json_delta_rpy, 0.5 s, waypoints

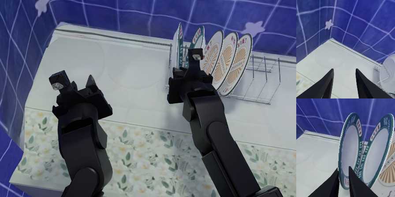R 557 11 132, 81 37 -45, 34 -93 -15, 15. L 441 211 215, 90 28 -32, 37 -89 27, 38. Camera 110 19 811, 47 7 -88, 15 -99 0

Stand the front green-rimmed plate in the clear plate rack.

{"right": {"position": {"x": -22.7, "y": -7.5, "z": 13.9}, "rotation": {"roll": 0.3, "pitch": -0.3, "yaw": 0.2}, "grip": 0.18}, "left": {"position": {"x": 0.0, "y": -0.1, "z": -0.1}}}
